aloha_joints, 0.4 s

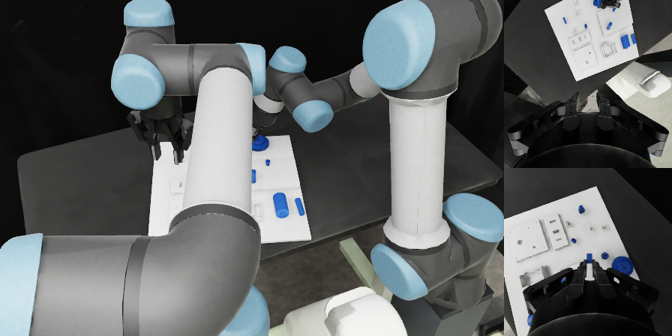R joints -174 -74 122 -153 -76 -41, 516 4 87, 23 28 -93, 76 -65 -1, 11. L joints -204 -117 117 -89 -89 17, 324 252 301, -1 1 -100, -66 -75 0, 36. Camera -441 413 974, 67 -30 -68, -41 -91 0
[-3.568, -2.043, 2.044, -1.559, -1.561, 0.290, 0.42, -3.029, -1.291, 2.122, -2.669, -1.318, -0.713, 0.13]

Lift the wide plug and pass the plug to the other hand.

[-3.568, -2.043, 2.044, -1.559, -1.561, 0.290, 0.42, -3.021, -1.293, 2.042, -2.506, -1.179, -1.082, 0.00]
